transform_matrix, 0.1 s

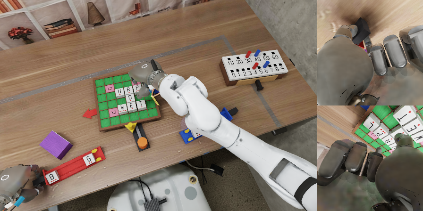R 568 -59 113, 12 1 -99, -99 6 -12, 40, tips -65 -139 232, -61 -188 232, -30 -138 133, -6 -138 135, 8 -150 123. L 393 350 22, 0 0 -100, 99 14 0, 15, tips -60 153 217, -62 179 220, -35 150 122, -17 156 123, 5 158 114. Camera 173 11 783, 41 -15 -90, -35 -94 0
right matrix: -0.060 -0.991 0.123 0.568 -0.998 0.061 0.007 -0.059 -0.015 -0.122 -0.992 0.113; gripper: 0.040; thumb: -0.065 -0.139 0.232; index: -0.061 -0.188 0.232; middle: -0.030 -0.138 0.133; ring: -0.006 -0.138 0.135; little: 0.008 -0.150 0.123
left matrix: -0.143 0.990 -0.003 0.393 0.990 0.143 0.000 0.350 0.000 -0.003 -1.000 0.022; gripper: 0.015; thumb: -0.060 0.153 0.217; index: -0.062 0.179 0.220; middle: -0.035 0.150 0.122; ring: -0.017 0.156 0.123; little: 0.005 0.158 0.114

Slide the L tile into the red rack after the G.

right matrix: -0.077 -0.994 0.078 0.582 -0.997 0.078 0.005 -0.081 -0.011 -0.077 -0.997 0.106; gripper: 0.042; thumb: -0.065 -0.139 0.231; index: -0.061 -0.187 0.232
left matrix: -0.144 0.990 -0.003 0.393 0.990 0.144 0.001 0.350 0.001 -0.003 -1.000 0.022; gripper: 0.010
